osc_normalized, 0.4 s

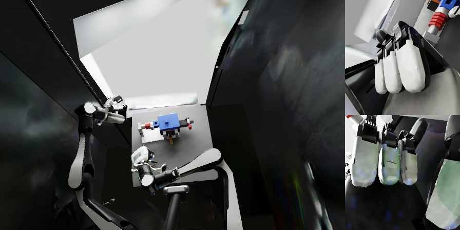R 307 160 119, -15 37 -92, -94 -35 1, 30, tips 47 96 70, 52 44 76, 23 78 2, 36 76 -13, 48 75 -28. L 607 283 248, 84 8 -54, -41 -57 -71, 52, tips 29 -115 67, 35 -41 73, 9 -85 -1, 27 -83 -16, 40 -82 -29. Camera 74 8 1189, 43 0 -90, -4 -100 -2

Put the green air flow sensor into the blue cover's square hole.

[-0.186, 0.076, -0.147, 0.030, 0.012, 0.117, 0.26, 0.000, 0.000, 0.000, 0.000, 0.000, 0.000, 0.000, 0.000, 0.000, 0.000, 0.000, 0.000, 0.000, 0.000, 0.000, 0.000, 0.000, 0.000, 0.000, 0.000, 0.000, -0.17, 0.000, 0.000, 0.000, 0.000, 0.000, 0.000, 0.000, 0.000, 0.000, 0.000, 0.000, 0.000, 0.000, 0.000, 0.000]
